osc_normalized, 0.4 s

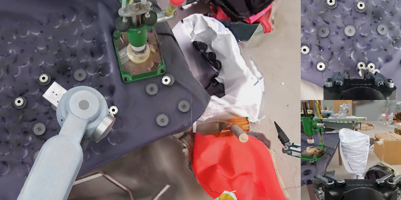R 412 -210 110, 95 14 -29, 15 -99 0, 103. L 547 251 48, 13 2 -99, 55 -83 5, 28. Camera 291 183 1215, 22 -7 -97, -31 -95 0

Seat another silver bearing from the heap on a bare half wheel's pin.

[0.000, 0.000, 0.000, 0.000, 0.000, 0.000, -1.00, 0.061, -0.104, -0.004, -0.052, 0.057, 0.119, 0.45]
